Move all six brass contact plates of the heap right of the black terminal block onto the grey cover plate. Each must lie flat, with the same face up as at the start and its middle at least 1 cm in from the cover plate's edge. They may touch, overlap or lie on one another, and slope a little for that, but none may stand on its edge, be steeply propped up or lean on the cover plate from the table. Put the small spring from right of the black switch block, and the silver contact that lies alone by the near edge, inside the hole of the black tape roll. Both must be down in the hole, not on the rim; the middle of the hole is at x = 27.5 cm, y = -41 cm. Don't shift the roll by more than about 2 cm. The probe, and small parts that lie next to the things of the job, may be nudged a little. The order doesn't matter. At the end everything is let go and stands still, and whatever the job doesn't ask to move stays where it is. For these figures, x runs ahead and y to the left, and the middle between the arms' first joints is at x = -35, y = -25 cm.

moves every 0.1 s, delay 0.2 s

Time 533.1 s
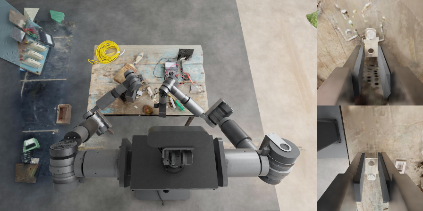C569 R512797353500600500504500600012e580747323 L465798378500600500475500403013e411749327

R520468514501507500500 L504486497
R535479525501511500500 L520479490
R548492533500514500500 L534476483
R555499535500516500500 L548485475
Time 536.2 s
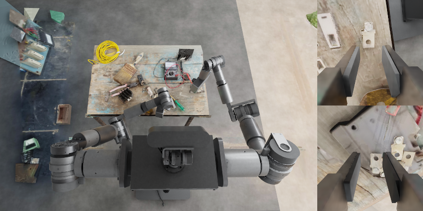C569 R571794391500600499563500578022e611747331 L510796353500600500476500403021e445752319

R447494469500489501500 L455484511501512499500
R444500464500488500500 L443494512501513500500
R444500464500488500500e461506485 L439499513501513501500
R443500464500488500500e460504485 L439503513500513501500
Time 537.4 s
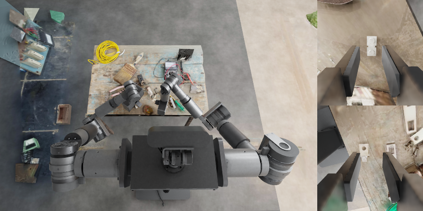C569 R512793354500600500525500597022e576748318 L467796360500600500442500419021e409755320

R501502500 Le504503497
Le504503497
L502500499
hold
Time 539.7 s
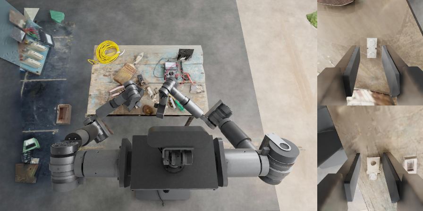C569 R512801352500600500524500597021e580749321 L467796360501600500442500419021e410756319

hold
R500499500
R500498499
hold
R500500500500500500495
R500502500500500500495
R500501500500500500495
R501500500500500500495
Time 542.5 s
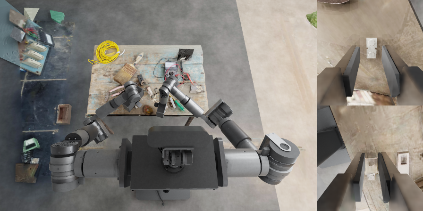C569 R512798353500600500524500597012e580748322 L467797360500600500442500419021e410757318

L502503499
L500502499
L500502500
L500503500
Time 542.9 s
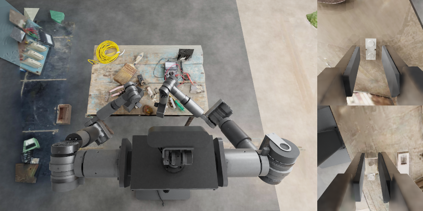C569 R512798353500600500524500597012e580748322 L467798360501600500441501419021e411758316

L500503500
L500502500e505504494
L499502500e506505494
L501503499
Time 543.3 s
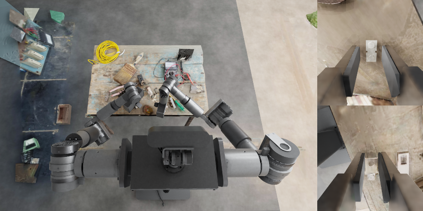C569 R512798353500600500524500597012e580748322 L467799360501600501441501419021e412759316

L501502499
L500502500
L500502500
L500502500
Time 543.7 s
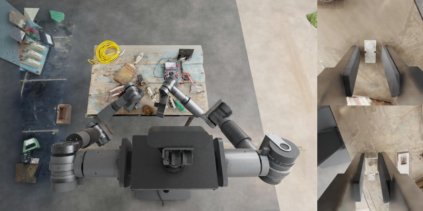C569 R512798353500600500524500597012e580748322 L467800360501600500441501419021e413760314

L500502500
L500502500
L500502500e504503495
L500500500
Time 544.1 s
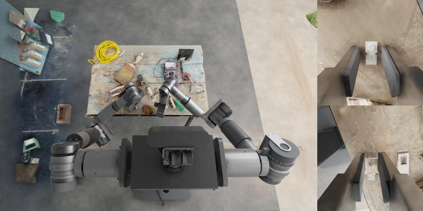C569 R512798353500600500524500597012e580748322 L467800360501600500441501419021e413760314

L500500500
L499499500
hold
hold
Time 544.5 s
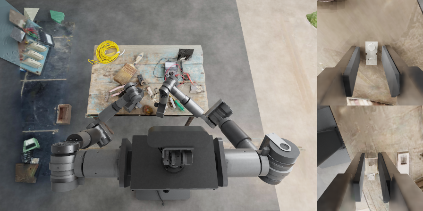C569 R512798353500600500524500597012e580748322 L467800360501600500441501419021e414761313

L500500500500500500495
L500501500500500500495
L500501500500500500495
L500500500500500500495
L500501500500500500495
L500501500500500500495
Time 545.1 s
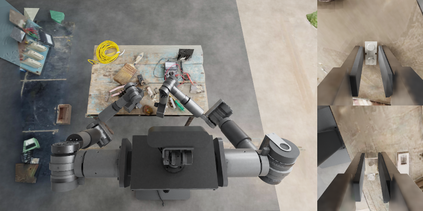C569 R512798353500600500524500597012e580748322 L467800360501600500441501419014e414761313

hold
hold
hold
hold
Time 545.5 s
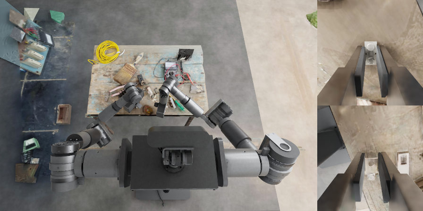C569 R512798353500600500524500597012e580748322 L467800360501600500441501419010e414761313

L500496500
L500492500
L500492500
L501492501
L501495501
hold
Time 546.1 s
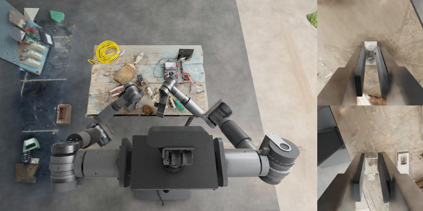C569 R512798353500600500524500597012e580748322 L466798360500600500441500419010e414760314

hold
hold
R502492501
R503484502
R513475511500504500500 L503494499
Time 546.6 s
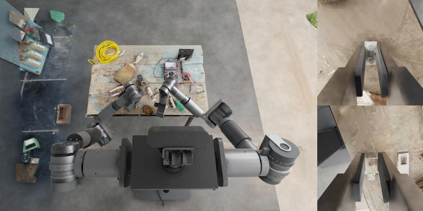C569 R512797353500600500524500597012e580747322 L466797360500600500441500419010e415760314

R524468519500506500500 L505487499500499500500
R539480531501509500500 L520480497500496500500
R550494540501512500500 L534476495501493500500
R556500542500513500500 L552485492501489499500
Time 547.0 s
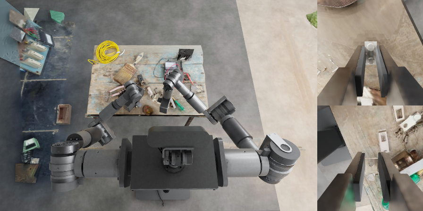C569 R519787358500600500530500595012e583745327 L468794360500600500443500418010e418759316

R557501542500514500500 L562495489500486499500e544491504
R557502542500514500500 L565498487499487499500e543488504
R557501542500513500500 L562498489500487500500
R554503539500512500500e523497505 L557503489500488499500
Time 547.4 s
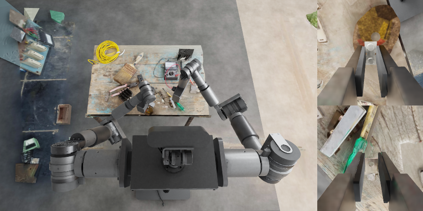C569 R542786375500600500548500588012e598744332 L490789356500600500461500408010e436756317

R550505536500512499500e518497503 L552507489500491499500
R529518520499508500500 L531518493500495500500e512495500
R514530509500503500500 L515527496e496500502
R506526502 L501523500
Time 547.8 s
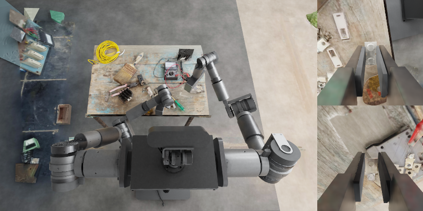C569 R562789391500600500562500578012e608743335 L512792353501600500477501403010e451752316

R503519499 L499515499
R501510499499500500514 L499508499500500500511
R501503499499500500509e495503497 L499503499500500500511
Re495502497
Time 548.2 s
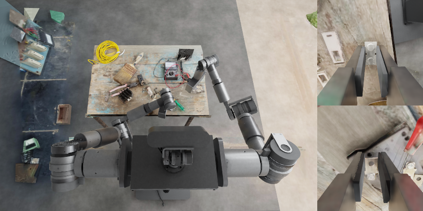C569 R564797393500600500563500577018e609745333 L514799352501600500477501403014e450753316

R498500499
hold
hold
hold
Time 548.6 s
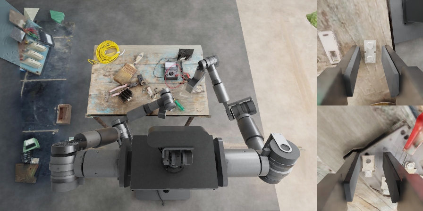C569 R565798393500600500563500577022e608746332 L514800352501600500477501403020e450753316

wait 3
R498494499 L499491500
R497488497 L498483500499499500500
R488478491501497500500 L495466501500498500500
R480471486501495500500 L493450501500497500500
R466481477501491500500 L478457502500491499524e492491515
R456492468500488500500e470507488 L463468502501485499524e476499514
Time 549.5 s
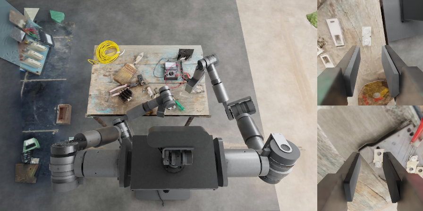C569 R562792390501600499561500579022e606746332 L511790352499600499479499402020e450752317

R451498462500488500500e466509484 L444483503501480500505
R448500461500488501500 L435494502500476500500
R450500461500487501500 L432499500500475500500e452516496
R450500461500487500500 L432499499500475500500e447512498
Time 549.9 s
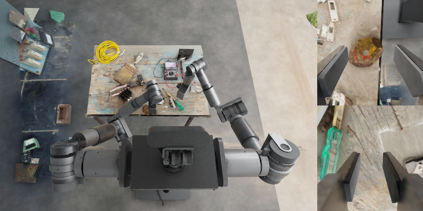C569 R544787377501600500548499588022e595747329 L493778352500600500505500400044e442752320

R451501462500487500500 L433499501500477501500
R452500463500487501500 L440499500500479500500
R463511471500490500500 L460499500500485500500e464502498
R473522478500494500500 L476500500500491500500e468497504
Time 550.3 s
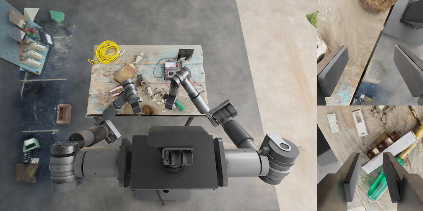C569 R524788360500600500530500595022e583748323 L465777351500600499541499409044e425757318

R486521487 L485499502501497501500
R495517494e504502501 L495500501
R499509498e506499505 Le490496505
R502502502 Le491496505
